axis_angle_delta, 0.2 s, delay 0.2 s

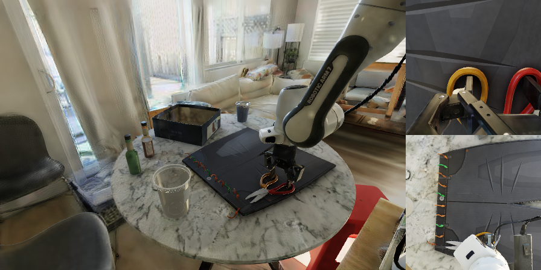R 399 -44 27, -2 0 -100, -100 1 2, 64. Camera 112 516 515, 72 -53 -45, -61 -79 -3

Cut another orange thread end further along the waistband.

position: 0.7 -0.3 0.5; rotation: -0.06 -0.94 0.34 1.3; gripper: 2.4
